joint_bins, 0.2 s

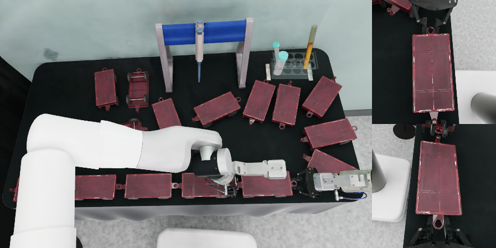R joints 81 77 -126 -88 33 -30 39, 312 -273 36, 7 72 -70, 99 6 16, 18. L joints -91 13 116 -100 -85 46 1, 300 -82 60, 1 -31 -95, -100 -4 0, 18. Camera 142 2 886, 39 8 -92, 5 -100 -7

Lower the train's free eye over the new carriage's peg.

128 128 128 128 128 128 128 0 129 124 127 131 127 128 128 0
